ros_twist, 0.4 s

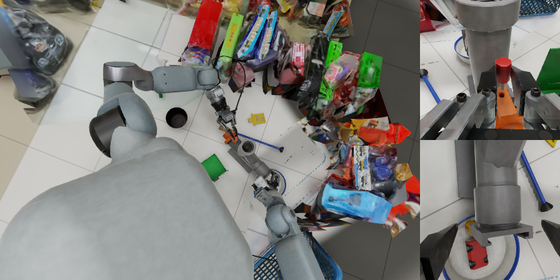R 324 -104 160, 29 39 -88, 90 20 38, 87. L 300 121 204, -2 -92 -39, -100 2 1, 15. Camera 109 29 1191, 8 14 -99, 86 -51 0

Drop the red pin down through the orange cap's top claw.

right_twist: {linear: {x: 0.000, y: 0.000, z: 0.000}, angular: {x: 0.00, y: 0.00, z: 0.00}}
right_gripper: {position: 0.087}
left_twist: {linear: {x: 0.002, y: 0.003, z: -0.027}, angular: {x: 0.00, y: 0.00, z: 0.00}}
left_gripper: {position: 0.000}
